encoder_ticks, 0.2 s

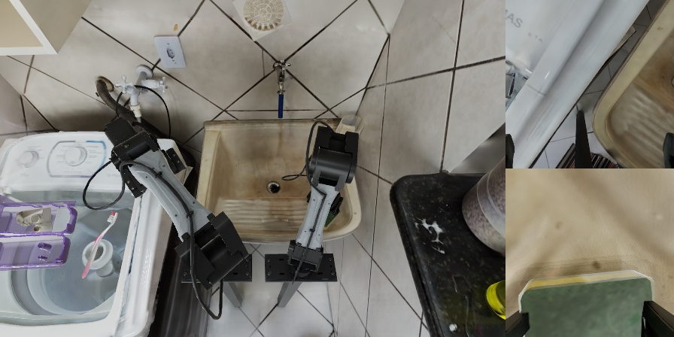R joints -16 117 47 -27 24 24, 225 -259 -417, -22 -36 -91, -56 -71 42, 65. L joints 41 67 70 -71 7 4, 200 273 -124, 36 16 -92, 56 -82 8, 97. Camera -186 -6 511, 54 2 -84, 0 -100 -3
1866,3384,2587,1740,2322,2316,65,2513,2811,2842,1241,2124,2098,97

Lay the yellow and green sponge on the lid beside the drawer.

1959,3305,2667,1582,2262,2389,55,2438,2763,2762,1274,2185,2308,97
